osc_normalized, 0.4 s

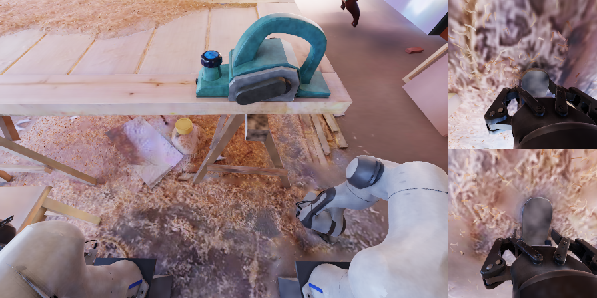R 314 -507 9, 1 -1 -100, 72 -70 2, 88. L 38 739 9, -2 11 -99, -100 4 2, 68. Camera 58 -1 1151, 55 1 -84, 1 -100 -1

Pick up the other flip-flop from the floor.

[0.004, -0.001, 0.000, 0.000, 0.000, 0.000, -1.00, -0.001, 0.000, 0.000, -0.006, 0.001, 0.001, 0.36]
